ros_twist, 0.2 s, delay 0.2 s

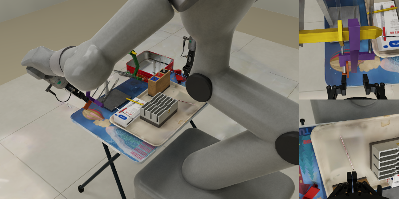R 175 -136 127, 0 17 -99, 1 99 17, 1. L 417 254 127, 1 -56 -83, -100 -1 0, 31. Camera -432 811 860, 53 -60 -61, -75 -66 0

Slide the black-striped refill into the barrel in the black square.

right_twist: {linear: {x: 0.098, y: -0.099, z: 0.069}, angular: {x: 0.34, y: 0.33, z: -1.20}}
right_gripper: {position: 0.000}
left_twist: {linear: {x: -0.182, y: -0.058, z: -0.040}, angular: {x: 0.15, y: 0.54, z: 1.13}}
left_gripper: {position: 0.016}
